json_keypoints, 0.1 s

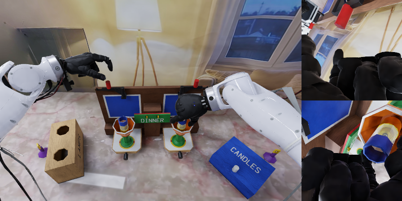R 500 -119 213, 1 2 -100, -26 -97 -2, 48, tips -26 -120 183, -21 -182 187, -18 -134 104, -4 -136 98, 14 -135 95. L 570 167 378, -23 -94 -26, 97 -24 0, 38, tips 4 128 197, 6 179 186, 1 131 108, 14 131 99, 30 132 94. Camera 84 -9 723, 71 2 -70, 3 -100 0
{"right": {"points": [499.7, -120.9, 332.9, 509.1, -85.9, 213.4, 491.5, -152.0, 212.3], "thumb": [-25.9, -120.4, 182.9], "index": [-21.5, -181.6, 187.0], "middle": [-17.9, -134.0, 104.1], "ring": [-4.0, -136.0, 97.9], "little": [13.6, -134.6, 95.2]}, "left": {"points": [598.3, 279.5, 408.5, 598.6, 159.8, 377.9, 542.0, 173.9, 377.7], "thumb": [3.7, 128.4, 197.2], "index": [5.7, 179.0, 185.8], "middle": [0.8, 130.6, 108.2], "ring": [13.9, 130.9, 98.7], "little": [30.2, 131.5, 93.9]}}

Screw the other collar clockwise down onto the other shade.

{"right": {"points": [501.0, -120.2, 333.8, 499.5, -85.9, 214.0, 503.5, -153.2, 213.7], "thumb": [-25.6, -120.6, 182.8], "index": [-21.2, -181.3, 186.9]}, "left": {"points": [598.2, 279.3, 408.7, 598.0, 159.8, 378.1, 542.1, 173.8, 377.9], "thumb": [3.7, 127.8, 197.3], "index": [5.6, 179.2, 185.9]}}
